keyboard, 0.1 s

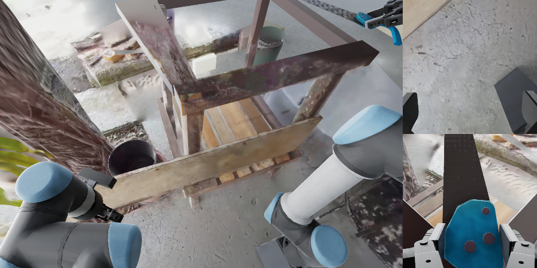R 509 278 608, -69 60 41, 47 -5 88, 45. L -287 632 135, 0 100 1, 95 0 -32, 85. Camera 941, 1 82 57, 100 -1 0

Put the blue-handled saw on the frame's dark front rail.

R> a23 f2 s11 q5 l1 x40
